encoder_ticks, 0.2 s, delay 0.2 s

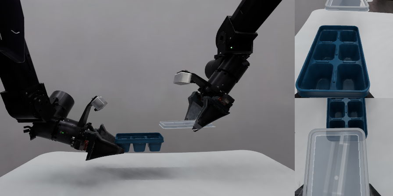R joints 12 129 99 -57 -38 -84, 414 -116 120, -9 61 -78, 99 11 -3, 68. L joints -11 134 66 22 64 44, 407 59 69, 10 -95 -31, -99 -11 2, 54. Camera -38 -10 198, 100 0 -3, 0 -100 -1
2183,3511,3178,1402,1621,1093,68,1922,3571,2803,2299,2781,2549,54

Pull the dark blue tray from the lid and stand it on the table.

2100,3554,3142,1412,1612,989,56,1986,3591,2829,2156,2815,2696,35
